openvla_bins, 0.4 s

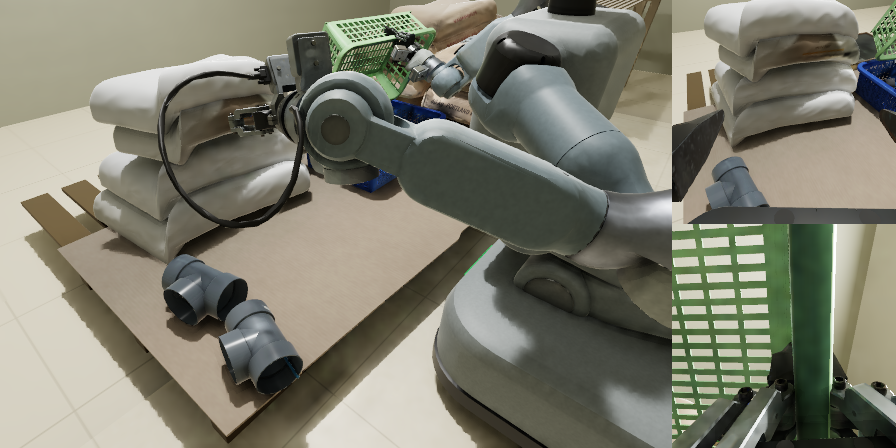R 170 -667 1359, -62 -73 28, 26 -53 -80, 9. L -113 -178 649, -42 -26 87, 90 -26 36, 101. Camera 756, 0 -82 -58

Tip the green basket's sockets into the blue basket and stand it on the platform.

131 132 125 132 125 130 0 128 128 128 128 128 128 255
